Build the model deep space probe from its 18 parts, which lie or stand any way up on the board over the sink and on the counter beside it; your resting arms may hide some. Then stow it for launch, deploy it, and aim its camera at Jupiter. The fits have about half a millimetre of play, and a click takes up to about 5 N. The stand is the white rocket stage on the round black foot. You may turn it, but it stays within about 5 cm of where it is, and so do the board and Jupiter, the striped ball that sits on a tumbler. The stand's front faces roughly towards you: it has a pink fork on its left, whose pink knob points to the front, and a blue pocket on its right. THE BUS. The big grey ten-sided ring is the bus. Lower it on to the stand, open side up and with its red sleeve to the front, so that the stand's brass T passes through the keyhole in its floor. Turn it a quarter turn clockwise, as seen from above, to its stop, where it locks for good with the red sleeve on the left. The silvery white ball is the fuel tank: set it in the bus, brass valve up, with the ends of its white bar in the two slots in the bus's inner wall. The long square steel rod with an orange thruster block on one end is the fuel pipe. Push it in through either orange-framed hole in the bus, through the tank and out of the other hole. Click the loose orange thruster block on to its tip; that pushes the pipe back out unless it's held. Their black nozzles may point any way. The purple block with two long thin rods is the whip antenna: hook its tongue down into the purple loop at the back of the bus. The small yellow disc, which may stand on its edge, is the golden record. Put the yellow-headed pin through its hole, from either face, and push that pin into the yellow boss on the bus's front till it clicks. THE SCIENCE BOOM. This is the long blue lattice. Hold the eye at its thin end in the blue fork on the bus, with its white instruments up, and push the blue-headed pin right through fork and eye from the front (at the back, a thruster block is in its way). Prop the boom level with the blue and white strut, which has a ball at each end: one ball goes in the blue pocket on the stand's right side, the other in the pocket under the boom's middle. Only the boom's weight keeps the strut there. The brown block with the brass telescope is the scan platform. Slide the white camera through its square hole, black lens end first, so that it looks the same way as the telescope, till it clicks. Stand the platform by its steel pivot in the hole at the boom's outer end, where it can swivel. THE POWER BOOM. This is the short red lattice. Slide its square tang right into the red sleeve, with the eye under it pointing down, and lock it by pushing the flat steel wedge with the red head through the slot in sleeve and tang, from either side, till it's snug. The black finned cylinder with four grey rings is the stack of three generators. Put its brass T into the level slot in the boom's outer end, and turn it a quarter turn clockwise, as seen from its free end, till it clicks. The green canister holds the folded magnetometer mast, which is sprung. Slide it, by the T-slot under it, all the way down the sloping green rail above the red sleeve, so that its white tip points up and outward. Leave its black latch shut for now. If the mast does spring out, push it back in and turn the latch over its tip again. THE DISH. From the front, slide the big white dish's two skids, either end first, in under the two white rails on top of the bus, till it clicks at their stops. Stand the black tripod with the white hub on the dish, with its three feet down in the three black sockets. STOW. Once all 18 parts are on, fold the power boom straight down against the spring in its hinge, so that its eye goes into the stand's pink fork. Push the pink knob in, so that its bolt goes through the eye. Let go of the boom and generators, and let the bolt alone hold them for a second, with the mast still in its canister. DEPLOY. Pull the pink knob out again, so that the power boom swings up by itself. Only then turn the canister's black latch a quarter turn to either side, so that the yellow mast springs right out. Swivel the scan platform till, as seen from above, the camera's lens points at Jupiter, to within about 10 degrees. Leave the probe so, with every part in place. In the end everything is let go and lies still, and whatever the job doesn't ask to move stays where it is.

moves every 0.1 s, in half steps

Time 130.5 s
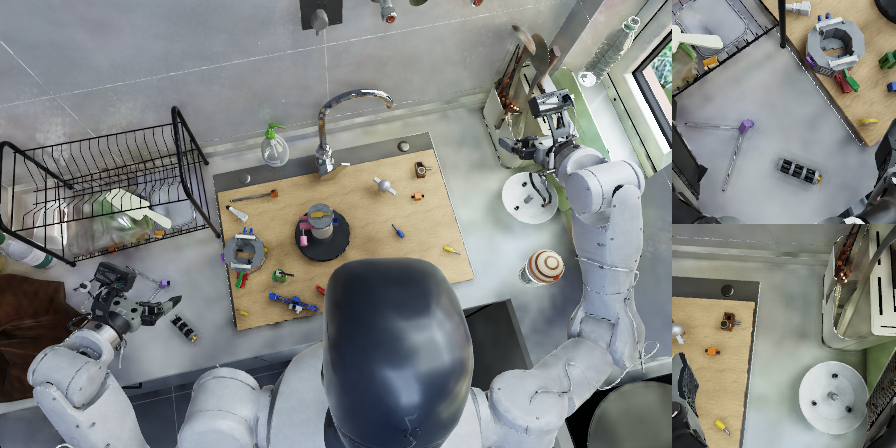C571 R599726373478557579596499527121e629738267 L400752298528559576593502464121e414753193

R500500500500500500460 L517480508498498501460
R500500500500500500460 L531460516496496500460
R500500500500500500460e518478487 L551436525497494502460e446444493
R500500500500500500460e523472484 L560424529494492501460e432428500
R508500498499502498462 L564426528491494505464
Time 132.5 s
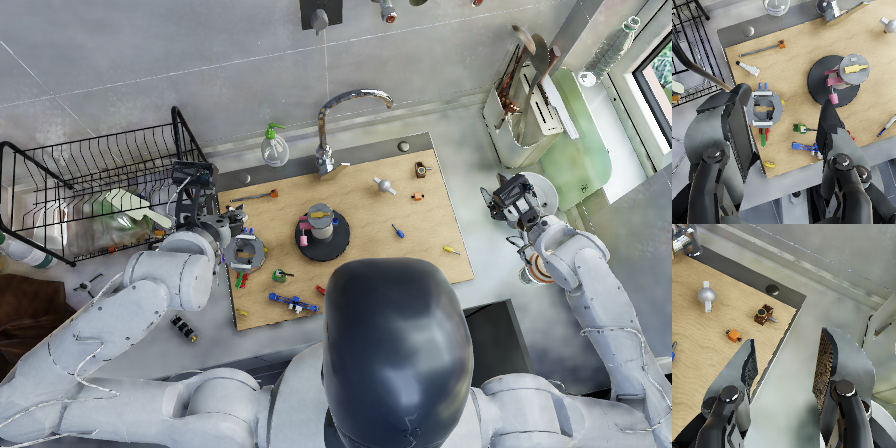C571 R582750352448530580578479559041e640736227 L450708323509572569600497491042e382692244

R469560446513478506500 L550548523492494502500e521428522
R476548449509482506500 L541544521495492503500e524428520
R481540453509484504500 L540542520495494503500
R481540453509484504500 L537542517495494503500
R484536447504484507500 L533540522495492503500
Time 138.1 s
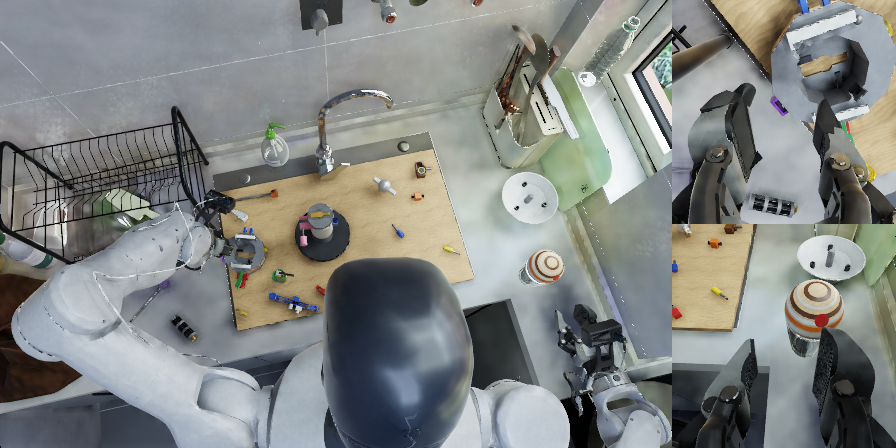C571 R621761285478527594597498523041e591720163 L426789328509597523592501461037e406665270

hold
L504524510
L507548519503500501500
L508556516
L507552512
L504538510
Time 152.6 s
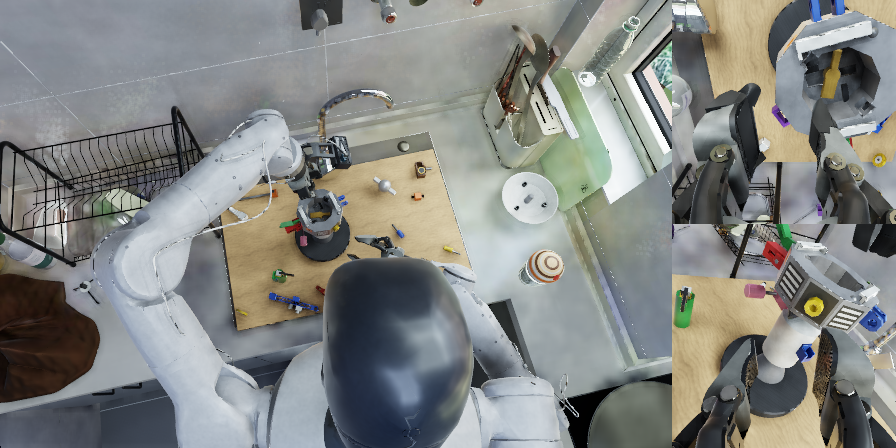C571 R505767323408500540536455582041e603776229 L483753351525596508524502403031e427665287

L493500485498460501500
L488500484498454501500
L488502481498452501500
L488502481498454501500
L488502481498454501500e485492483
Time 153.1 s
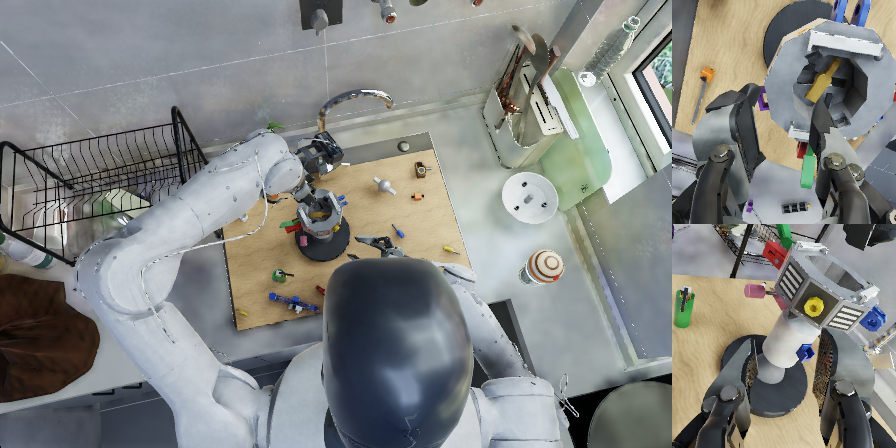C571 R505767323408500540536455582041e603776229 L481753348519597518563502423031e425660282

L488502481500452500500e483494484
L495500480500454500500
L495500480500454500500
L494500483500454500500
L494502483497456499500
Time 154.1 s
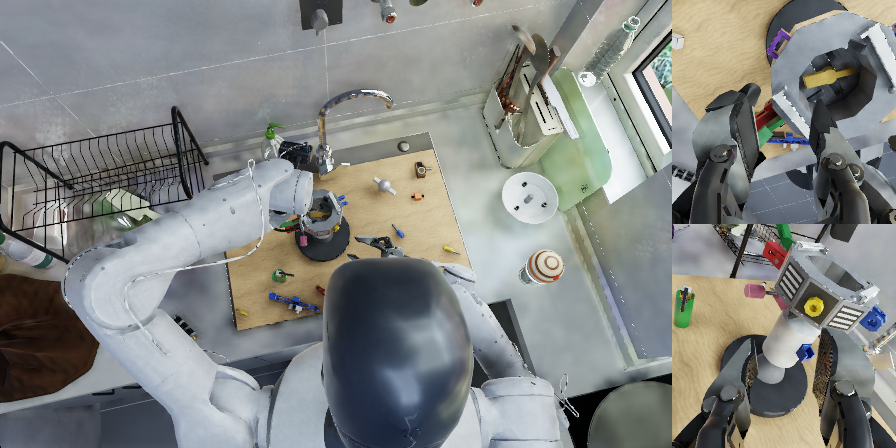C571 R505767323408500540536455582041e603776229 L478753341503597526598502483031e423657278

Le493508504
Le493508504
L501504497
hold
hold
L500520504
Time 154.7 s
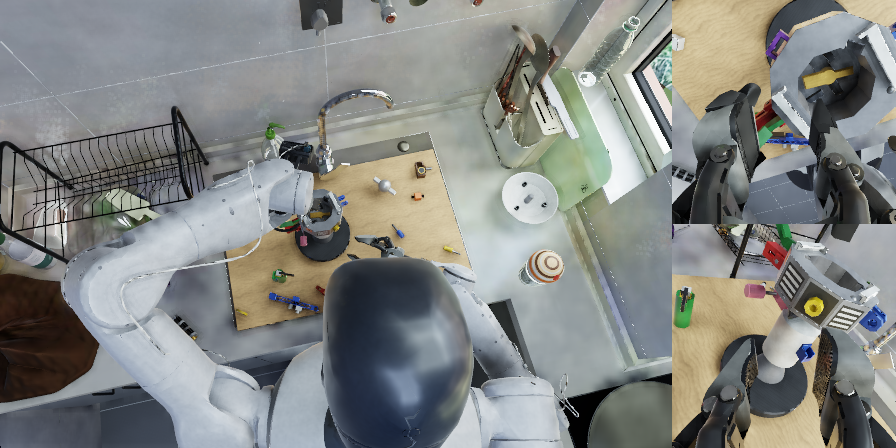C571 R505767323408500540536455582041e603776229 L478754341503596526598502482031e423658278

L500540512
L500542512
L498534508
L500526507
L500524507
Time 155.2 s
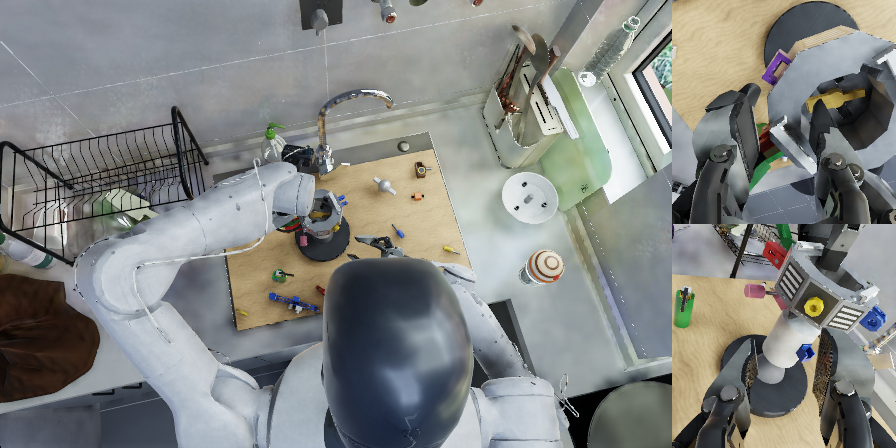C571 R505767323408500540536455582041e603776229 L478762343503596526598502482031e424662282

L500514504
L498506501
hold
hold
L498500501500498500469
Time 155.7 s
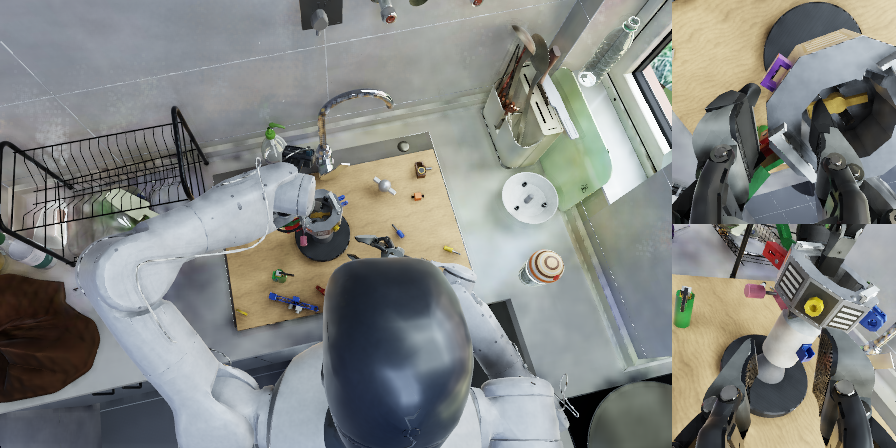C571 R505767323408500540536455582041e603776229 L478763343503597526598502482028e424662283

L498500501500498500469
L499500503500500500477
L499500503500500500477
L499500503500500500477
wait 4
L500500504502510499490
L502502508503522501490
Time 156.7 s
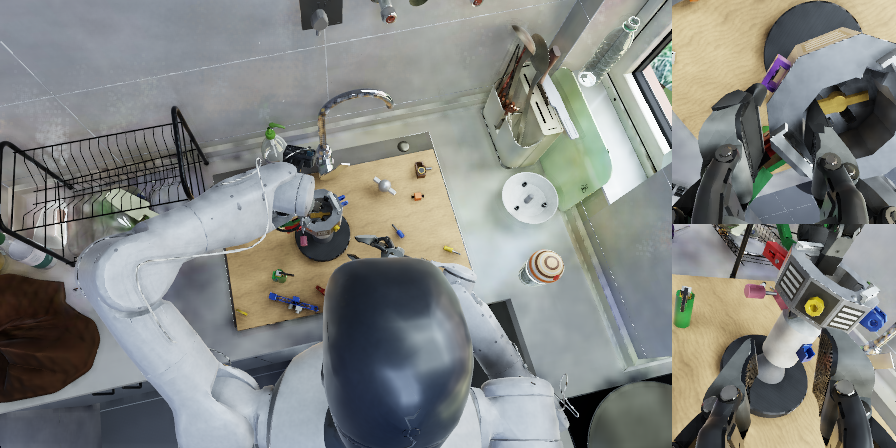C571 R505767323408500540536455582041e603776229 L478763344504597526597502477024e424662283

L502502508501524502490
L502502508500522500490
L502502508500520500490
L500500504500512500490
L500500504500510500490
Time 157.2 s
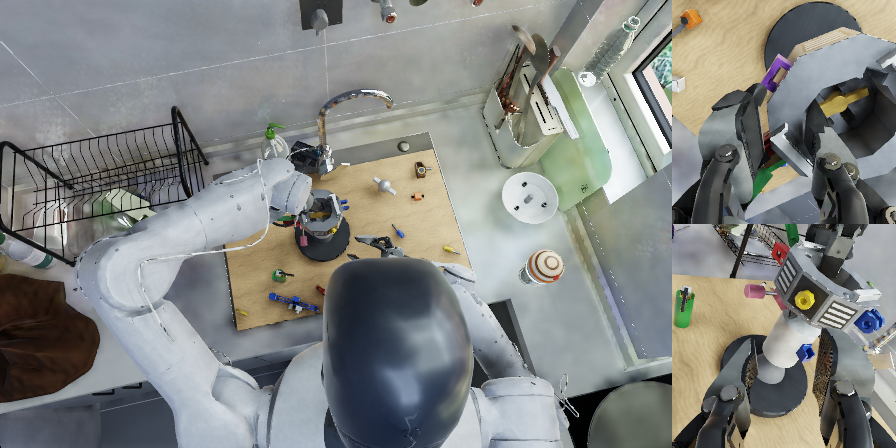C571 R505767323408500540536455582041e603776229 L479763345508596525592502460024e424662283

L500502504500512500490
L500502504500512500490
L501500506500512500490
L501500506500512500490
L500500504500514500490
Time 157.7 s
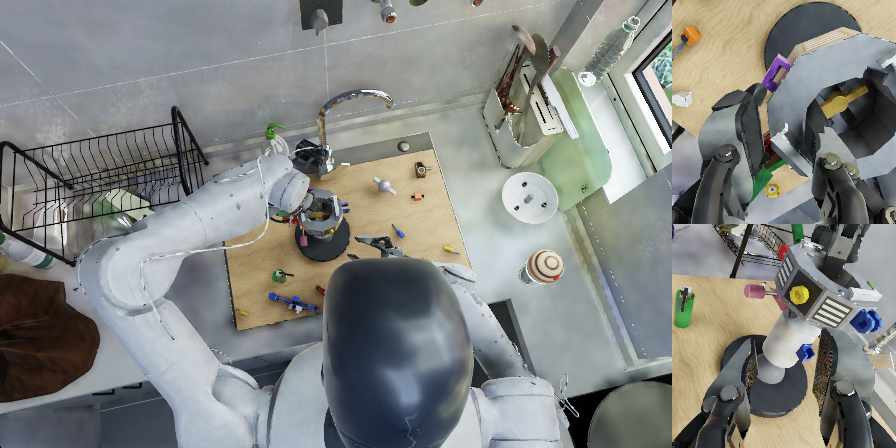C571 R505767323408500540536455582041e603776229 L479763347512596524586502449024e424663284

L502500503500514500490
L502500503500512500490
L500500504
hold
hold
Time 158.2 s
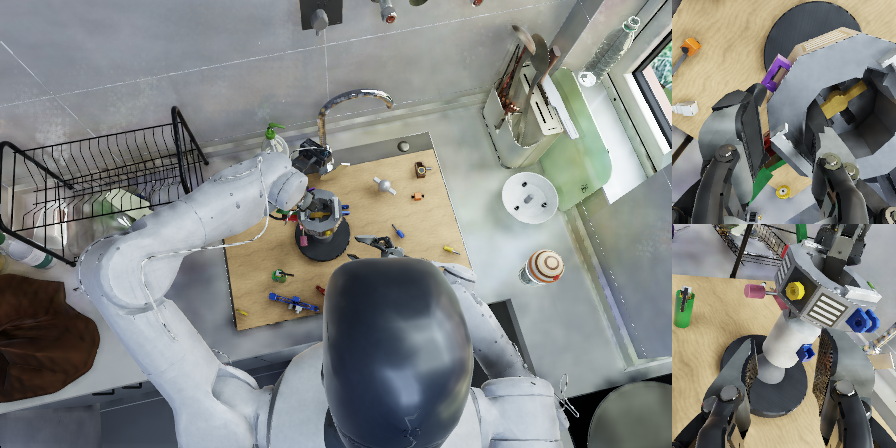C571 R505767323408500540536455582041e603776229 L480763347514596523582502443024e424663284

hold
L499500503500498500514
L499500503500498500509
L498500501500500500506
hold
hold
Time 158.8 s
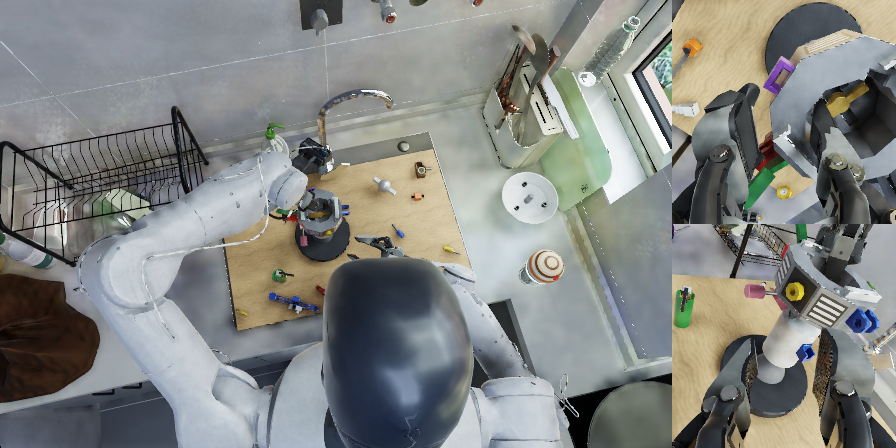C571 R505767323408500540536455582041e603776228 L480763347513596523582502443032e424663284

hold
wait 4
R521502489 L497482495500500500540
R542506481 L495462491500500500540
R568510472 L499450494500500500540
R581512467 L504448495502500499521
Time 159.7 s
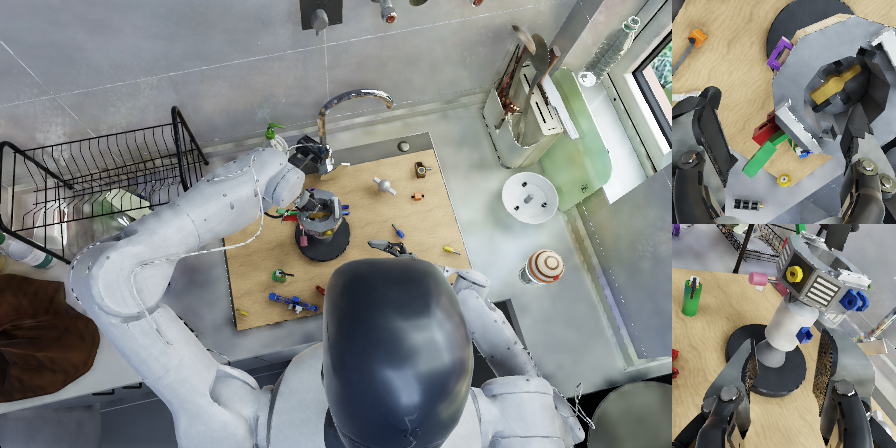C571 R515768319408499540536455582041e610771223 L478756346513597522582502443080e424661281

R586516464 L527458509504502500508
R586518464e570434457 L546468521504504500500
R574516468e561438465 L571470536506506499500
R559516470 L588468544508506498500
R532508483 L592484542509508499500
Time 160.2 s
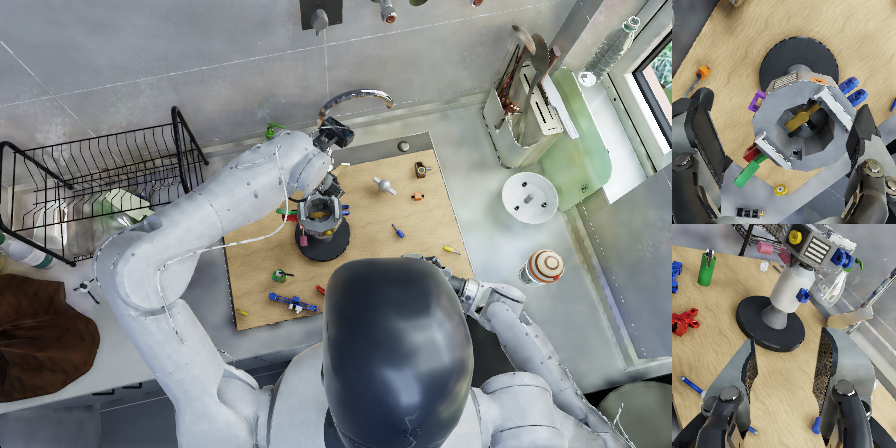C571 R532771312408499540536455582041e623759214 L493748353515595527580505440084e433660285

R510504494 L585504539507508500500
L570540534506506499500e548538543
L563564529505504497500e540550546
L556590522502504499500
L556602522502504499500
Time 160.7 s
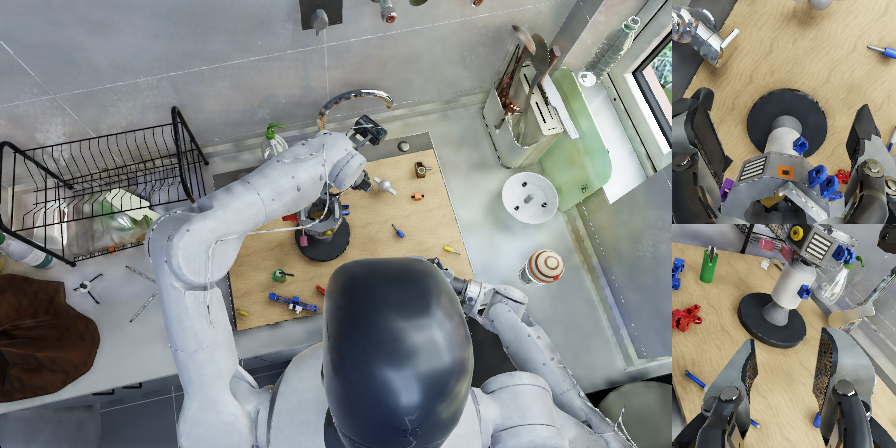C571 R533771311408500540536455582041e623758213 L510762362517593531577507436084e446670295

L550608521502504499500
L547610523503504501500
L547608523504504500500
L548606520
L540588515503502501500
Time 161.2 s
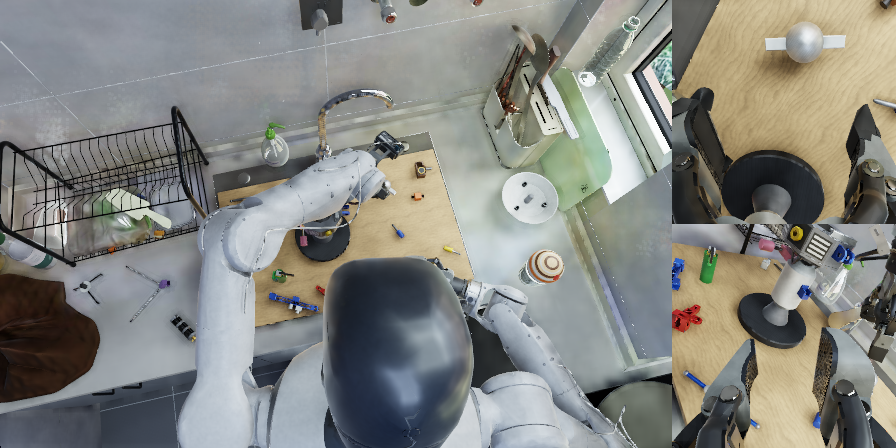C571 R533771311408500540536455582041e623758213 L522788368518592534575509434084e459687302

L533572512
L519538507
L506512501
L500498504
hold
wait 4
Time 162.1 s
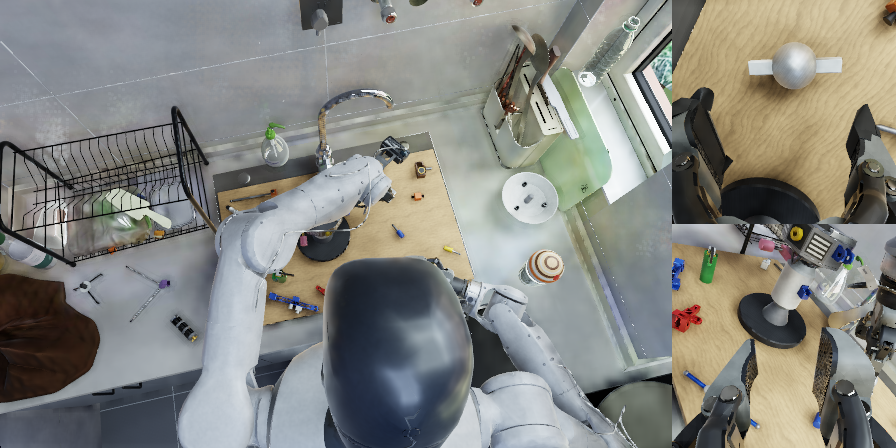C571 R533771311408500540536455582041e623758213 L525794369518592535574510434084e464694303

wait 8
L503500498501500497500
L506500499501500494500
L507502496501498494500
L507502493
L509502492501498494500
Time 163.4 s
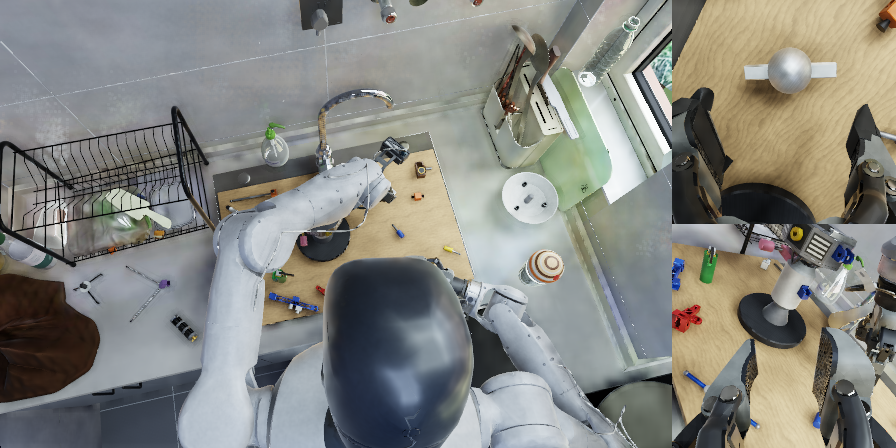C571 R533771311408500540536455582041e623758213 L527795369521591537575509435084e463695303

L509500495501498494500
L506500494500498496500
L504500495
L502502496
Le506494499
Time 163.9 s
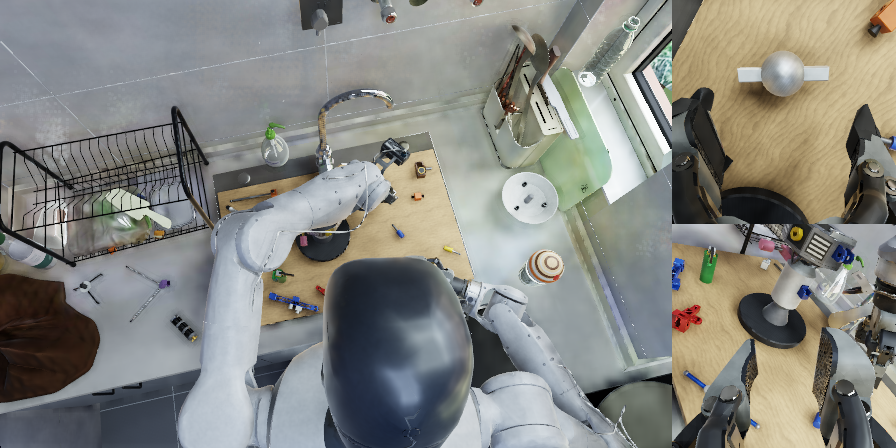C571 R533771311408500540536455582041e623758213 L528795368523590537576507435084e462694304

Le506494499
hold
hold
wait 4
L501514506511500495500
L505530511521502492500
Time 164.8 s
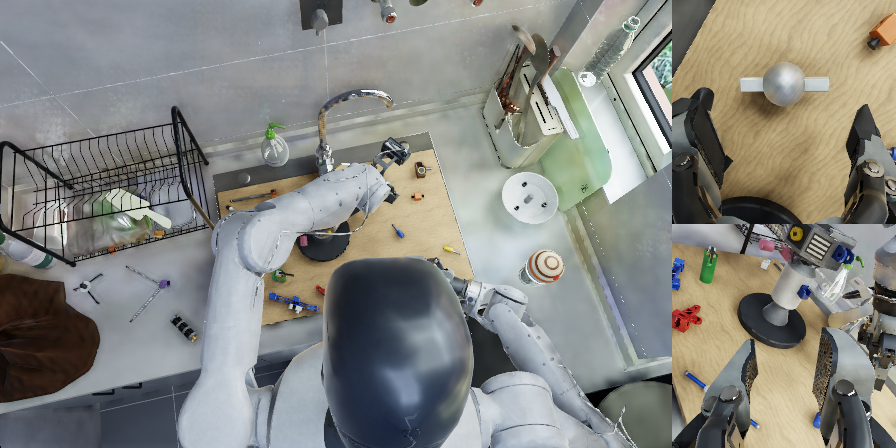C571 R533771311408500540536455582041e623758213 L529796370526587543576509436084e462695303

L502546503519504493500
L503546505518504491500
L505540509510502494500
L506540510
L500500500500500500500
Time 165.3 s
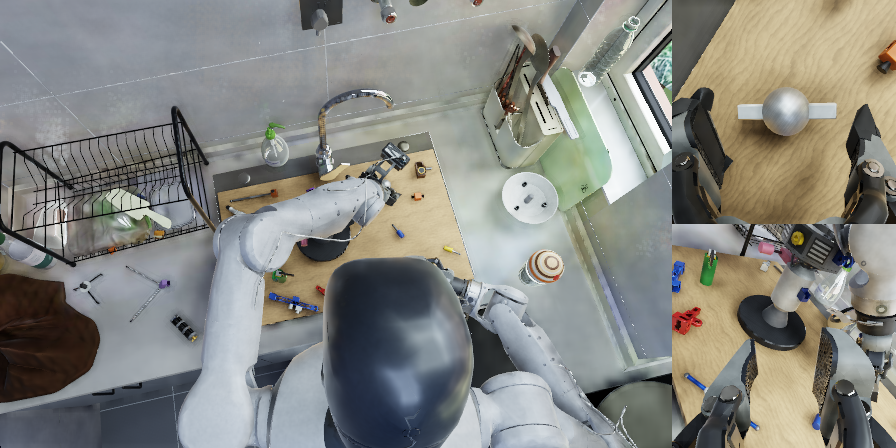C571 R533770311408499540536455582041e623758213 L531799373532579552576512436084e462699304

R499506503 L500500500
R500512504 L501508502
R502508503 L500498504
hold
hold
L498496492494498506500
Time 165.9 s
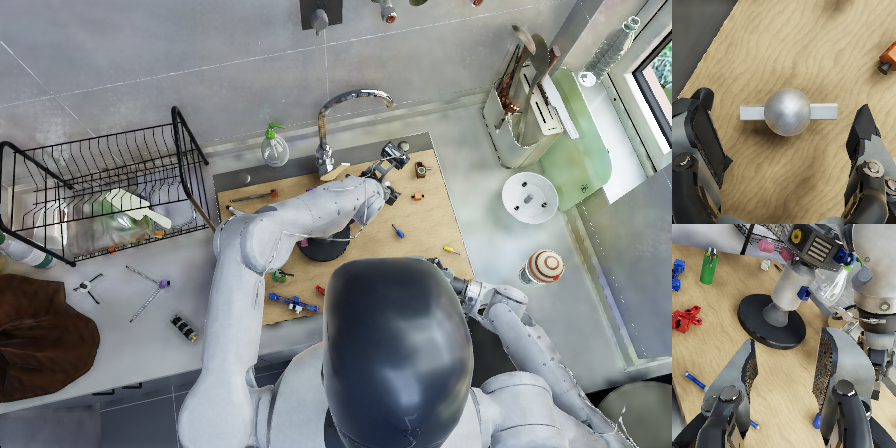C571 R533771311408500540536455582041e623758213 L531800374531580552576512436084e462699304

L494490487487498510500
L497478488483498515500
L494474487481496519500
L500480493490498511500
L502484496493500507500
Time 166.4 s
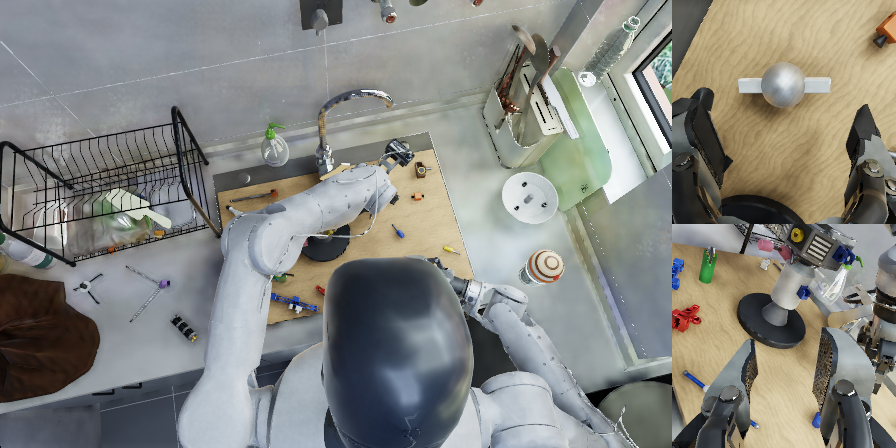C571 R533771311408500540536455582041e623758213 L529796369519590540575513436084e466695303

L495486489486498511500
L498488497493498507500
L502494503
hold
hold
L506522510
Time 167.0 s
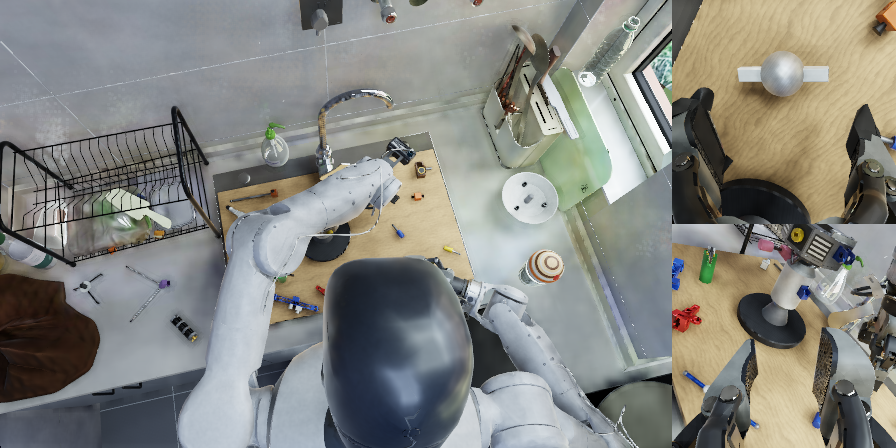C571 R533771311408500540536455582041e623758213 L529795369515592536575513436084e469696302

L512546519499500498500
L509558515
L507552515
L505536511
L502526508
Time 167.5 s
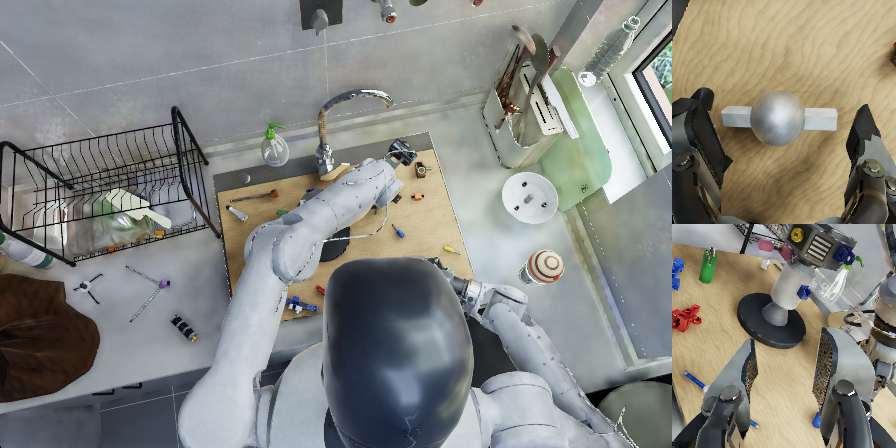C571 R533771311408500540536455582041e623758213 L531805373516592536576512436084e474707302

L500514504
L498506501
hold
hold
L497502499500502500460
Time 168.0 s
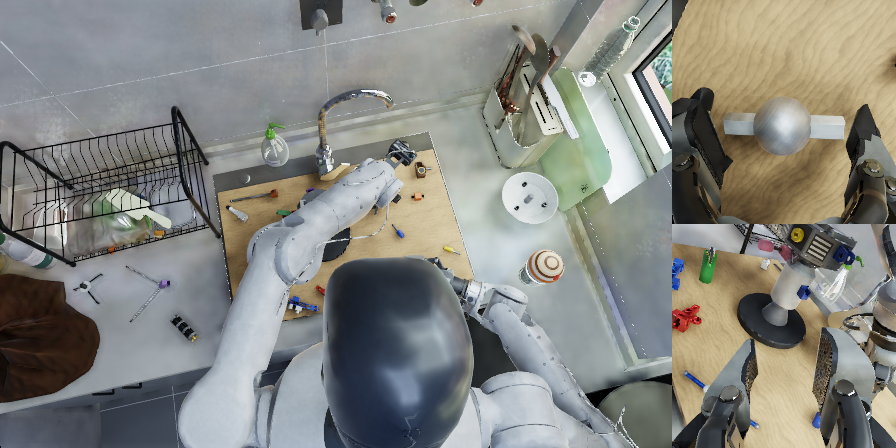C571 R533771311408500540536455582041e623758213 L531806373516592536576512436081e475709301

L497502499500502500460
L499500498500500500460
L499500498500500500460
L500502500500500500460
L498502501
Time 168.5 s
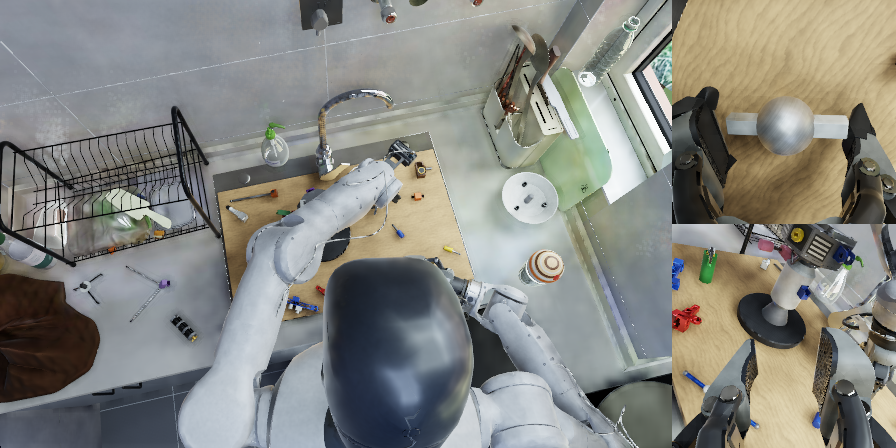C571 R533771311408500540536455582041e623758213 L531806373516592536575512435079e474708302

hold
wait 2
L499488498
L499474498
L501456502
L502446503
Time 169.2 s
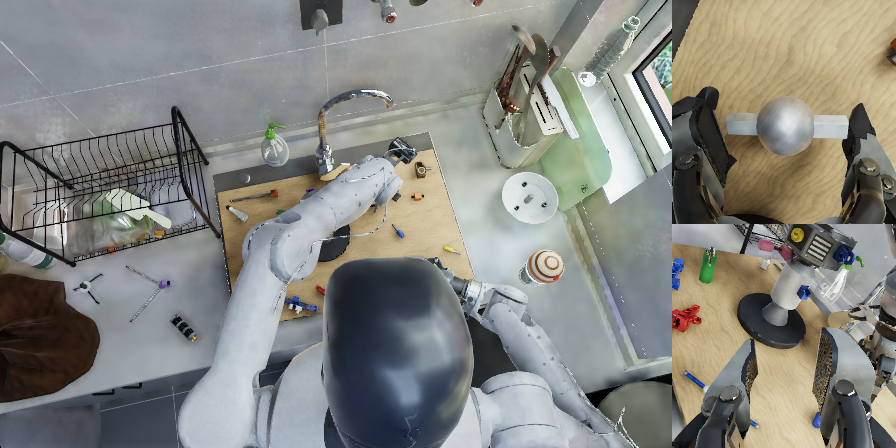C571 R533771311408500540536455582041e623758213 L531801373516592535575512435079e473705302

L502462503
L501484502
hold
hold
L503496501
L503496501
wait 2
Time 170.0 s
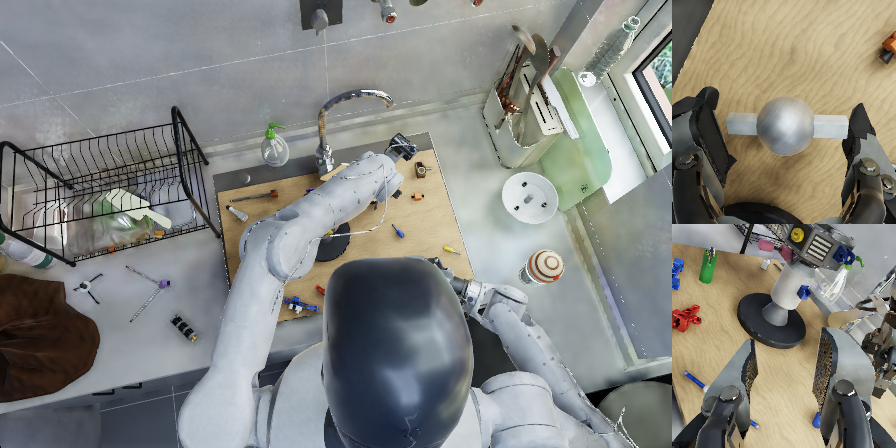C571 R533771311408500540536455582041e623758213 L531798373516592536575512435079e471700302

R500500500500500500483 L495478489505506492490
R500500500500500500483 L491456477509512485490
R500500500500500500490 L481438469513516483490
L481432465515518479490
L478424457516522476490
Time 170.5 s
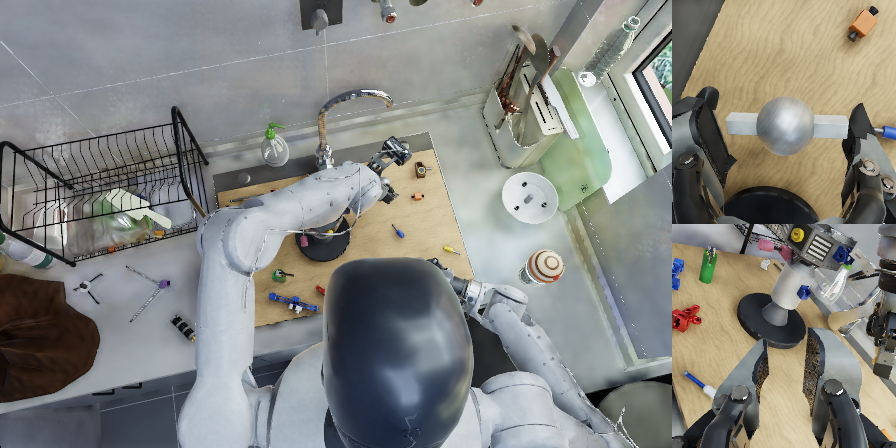C571 R533771311408500540536455582025e623758213 L528786367535584542568508427079e455686302

L478418453518524475490
L477410451518524472490
L473408449519524470490
L470410448520524471490e388472459
L471414445520526471490e391486457
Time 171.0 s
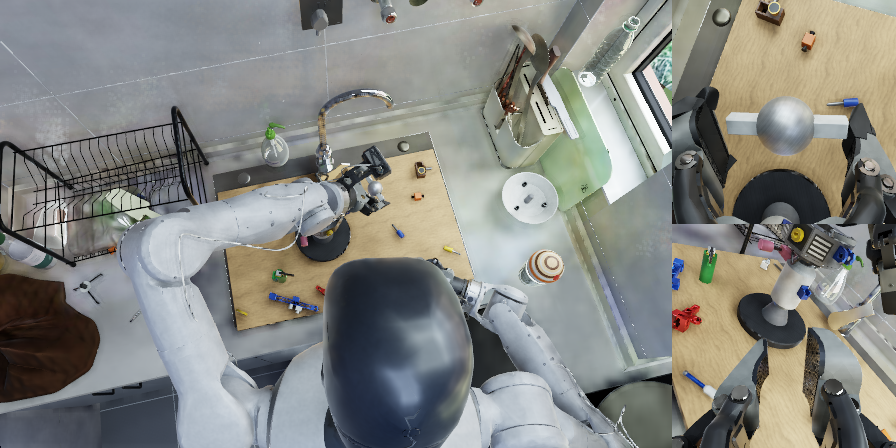C571 R533771311408500540536455582025e623758213 L522763354564563544551507414079e430675294

L474420443519528467490
L471432445521526469490
L467452447521526469490
L471460445521526469490
R497490502499498498500 L468474444521526469490
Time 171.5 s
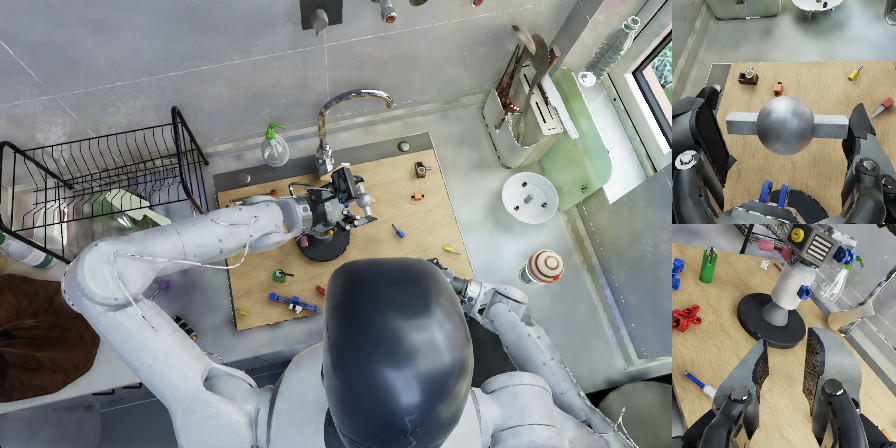C571 R533771311408500540536456582025e624758214 L516747341589531533530515406079e410678284

R491480505498494497500 L469478442519526467490
R485456509498490492500 L467484447516524469490
R479440515495488489500 L470484448517524471490e464550487
R477424519496484486500 L474486457516522473490e471546492
R475420520496482486500e540466595 L477486463513518475490
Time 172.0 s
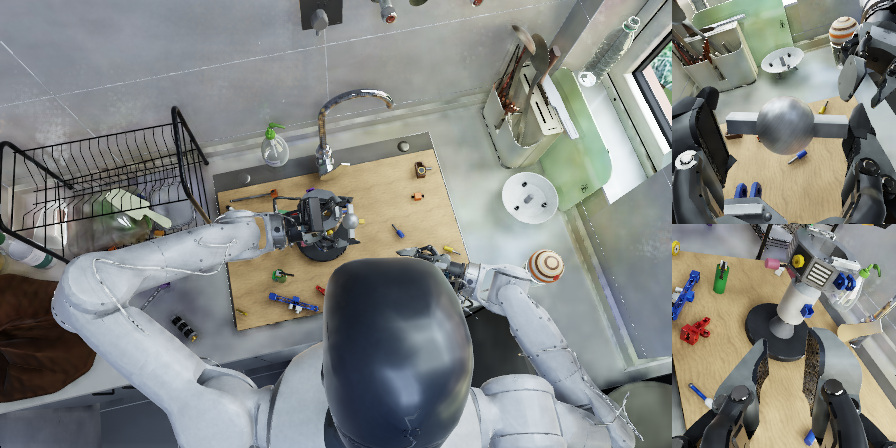C571 R528759314405510529523460589025e626758225 L510742327599501514513525404079e400688281

R477422519498484485500e543452600 L482490471510514482490
R481434519497486483500 L486494478509510488490
R480434517498486485500 L492494486506508491490
R479436520497486488500 L495496491504504495490
R481436519498486489500e504456587
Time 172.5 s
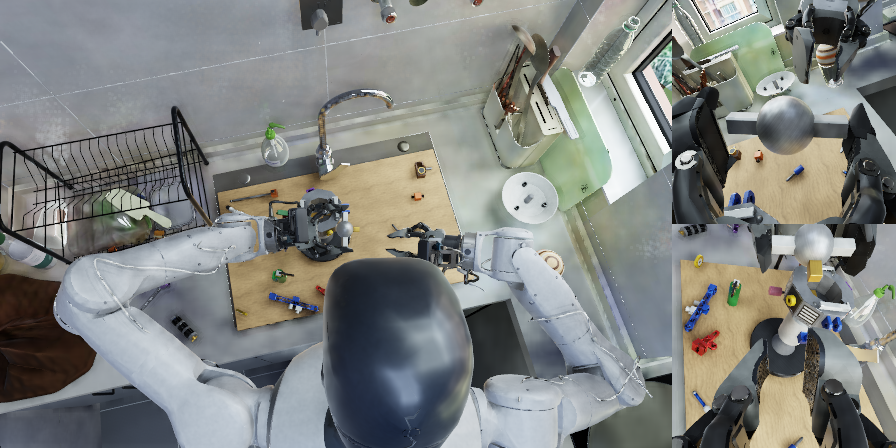C571 R523743318404522515507464593025e630750248 L507740323599492507509530405079e399691281

R481436519498486489500e501452586
R484440519499488487500
R482438520497488488500
R487460513499494494500
R495482508
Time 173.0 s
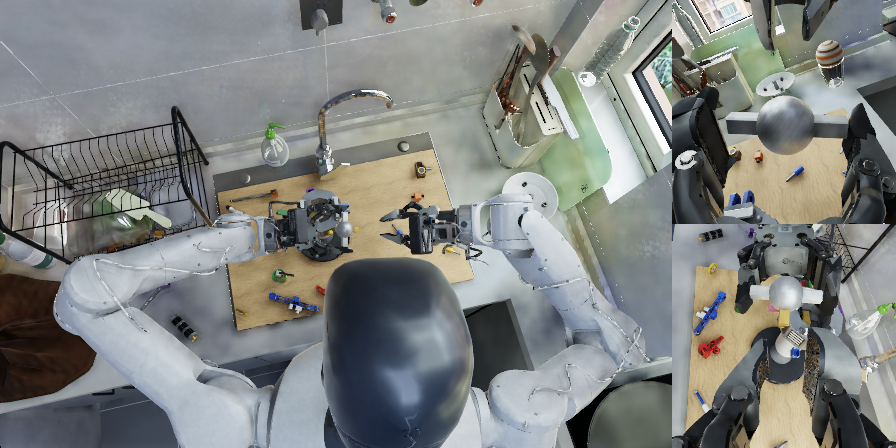C571 R519731321405530506496467594025e629742264 L507740323599492507509530405079e399691281

hold
hold
hold
R482508502
R465514500
R458514497
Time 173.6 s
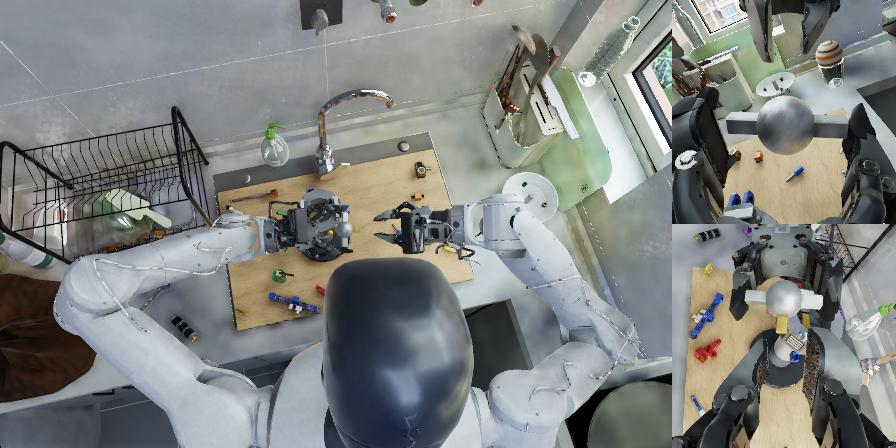C571 R515733322405531507496467594025e627743266 L507740323599492506509530405079e399691281

R461512498
R471508499
R478506499e494496513
R480506503e497492511
R482506502
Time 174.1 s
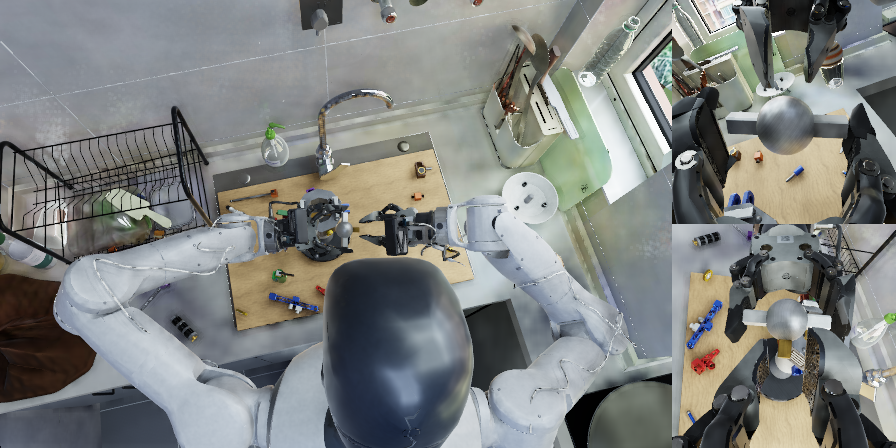C571 R508735322405531506496467594025e623744269 L507740323599492506509530405079e399691281

R489502502
hold
hold
hold
R500502500502500499475
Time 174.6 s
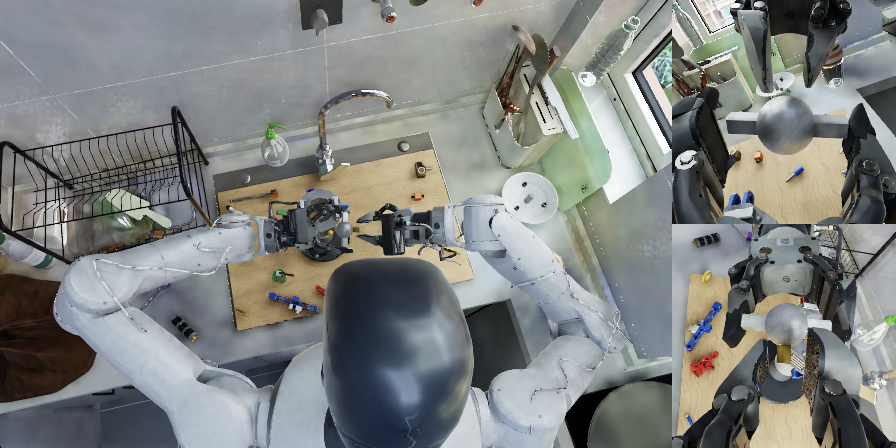C571 R507735322405531506496467594019e623745270 L507740323599492506509530405079e399691281

R500502500502500499475
R500500500500500500487
hold
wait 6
R499500498500500500524
R499500498500500500524
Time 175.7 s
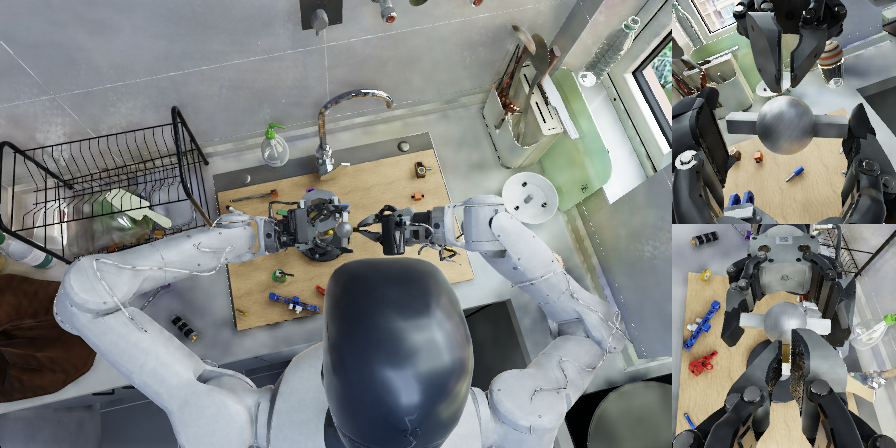C571 R507735322405531507496467594013e623745270 L507740323599492506509530405079e399691281

R499500498500500500518
hold
hold
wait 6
R518494498
R534488498
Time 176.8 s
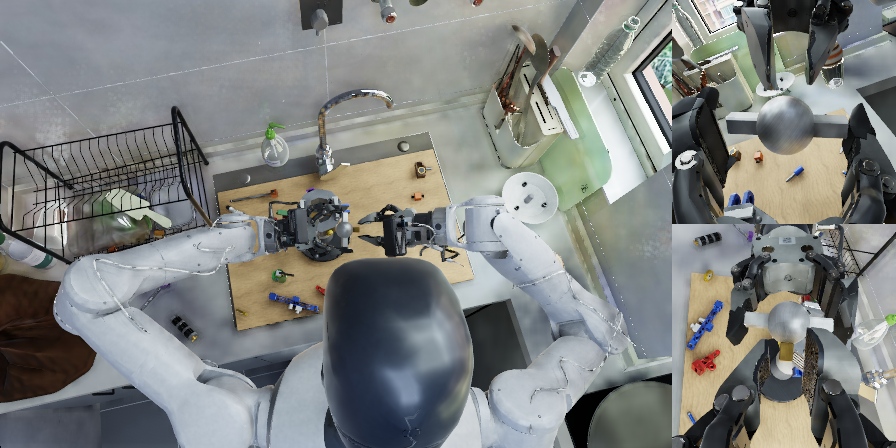C571 R509735321405531506495467594023e624744269 L507740323599492506509530405079e399691281

R547484499
R549484500
R548484501
R545484500
R527490502e520476483
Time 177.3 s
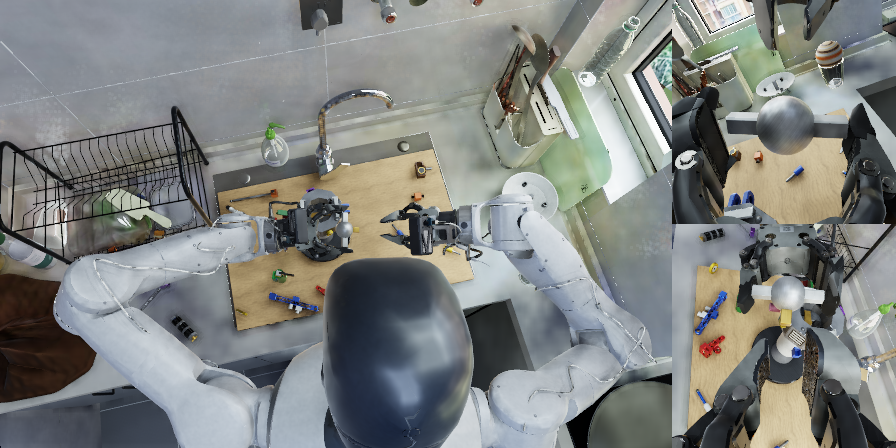C571 R519731321405531506495467594023e630739264 L507740323599492506509530405079e399691281

R511498503e510484494
R504500502
hold
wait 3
R474490495509496499500 L474492495506496499490
R446482489515492498500 L449482489514492496490
